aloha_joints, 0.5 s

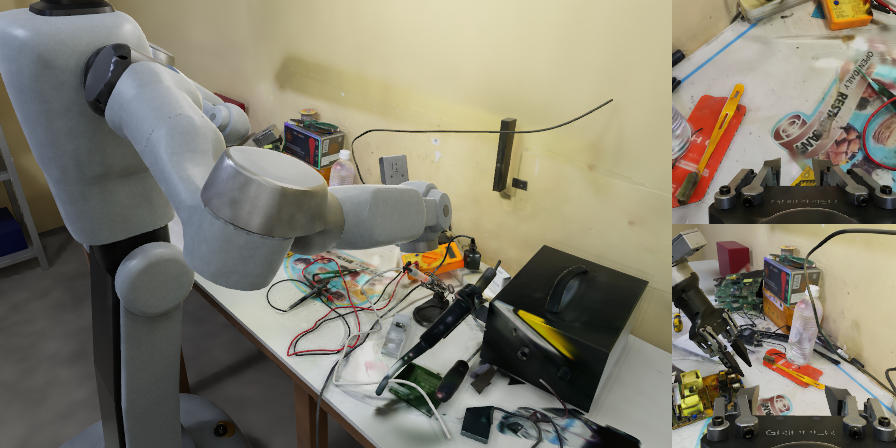R joints -101 8 41 106 56 5 -46, 396 -238 214, 39 83 -41, 91 -42 0, 60. L joints 3 -45 68 -119 -94 33 -44, 412 -11 78, 44 -39 -81, -71 -70 -5, 30. Camera -217 -922 684, 54 68 -49, 78 -62 0
[0.057, -0.791, 1.180, -2.083, -1.645, 0.574, -0.768, 0.29, -1.765, 0.137, 0.708, 1.858, 0.984, 0.089, -0.810, 0.59]

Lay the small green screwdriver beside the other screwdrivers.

[0.066, -1.049, 1.185, -2.091, -1.957, 0.384, -1.203, 0.31, -1.765, 0.137, 0.708, 1.858, 0.984, 0.089, -0.810, 0.59]
